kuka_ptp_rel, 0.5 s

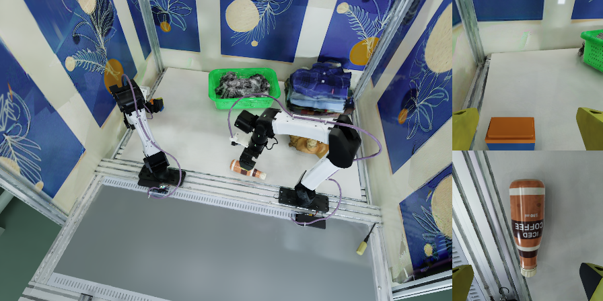R joints 69 78 59 -61 -1 -8, 95 -63 129, 3 17 -98, 97 -23 -1, 92. L joints 43 108 33 60 53 11, 383 475 112, 97 -19 -17, -19 -98 2, 85. Camera -502 -85 981, 58 12 -81, 20 -98 0

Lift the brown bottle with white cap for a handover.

R: PTP_REL {A1 0.34, A2 7.75, A3 -5.48, A4 12.87, A5 -0.21, A6 -0.37}
R: GRIP(92.0)
L: GRIP(85.6)
